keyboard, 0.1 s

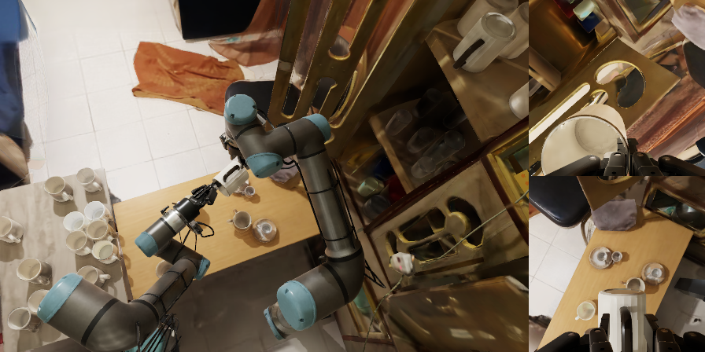R 49 997 479, 5 100 5, 73 0 -69, 38. L -11 1127 454, 69 -1 72, -49 73 47, 5. Camera 1512, 12 91 39, 99 -13 0

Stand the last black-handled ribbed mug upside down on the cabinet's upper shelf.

R> a1 f9 s1 x1 L> x5
